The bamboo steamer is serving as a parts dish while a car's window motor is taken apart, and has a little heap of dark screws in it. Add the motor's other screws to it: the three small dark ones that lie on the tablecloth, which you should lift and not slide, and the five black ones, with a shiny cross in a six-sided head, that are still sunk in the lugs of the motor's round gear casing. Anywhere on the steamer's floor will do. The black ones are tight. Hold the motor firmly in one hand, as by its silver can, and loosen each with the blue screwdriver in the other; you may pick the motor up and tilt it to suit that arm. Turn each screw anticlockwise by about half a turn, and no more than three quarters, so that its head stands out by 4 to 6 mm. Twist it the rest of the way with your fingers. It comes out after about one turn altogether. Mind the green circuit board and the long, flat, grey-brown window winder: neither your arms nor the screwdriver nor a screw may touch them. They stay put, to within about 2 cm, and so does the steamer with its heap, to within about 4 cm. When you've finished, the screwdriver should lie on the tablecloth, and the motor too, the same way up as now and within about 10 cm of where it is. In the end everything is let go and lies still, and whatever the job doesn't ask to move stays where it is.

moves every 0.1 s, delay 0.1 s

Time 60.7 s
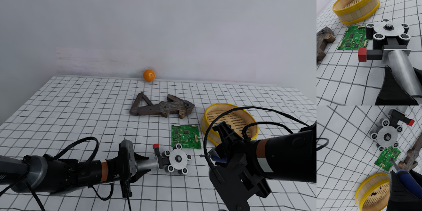C543 R537580293481586548446450568020 L503614304580550534515539409029

L527473506511507492490
L517474506508503491490
L512475506506501491490
L511475505506501491490
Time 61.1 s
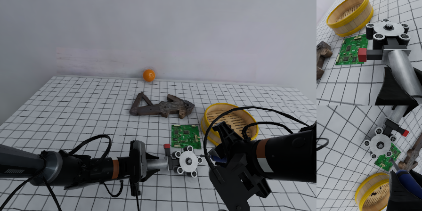C543 R537580293481586548446450568020 L507614304581549532510543410029

L511474505506501490490
L511474506506501490490
L510475505505501490490
L508479502504501492490
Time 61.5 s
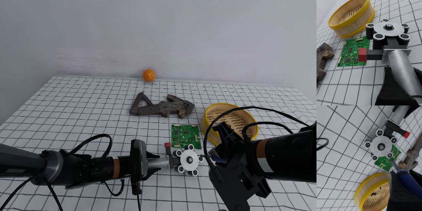C543 R537580293481586548446450568020 L508611305583545533511545411029

L505486500502501494490
L503492500501500497490
L501497500
hold
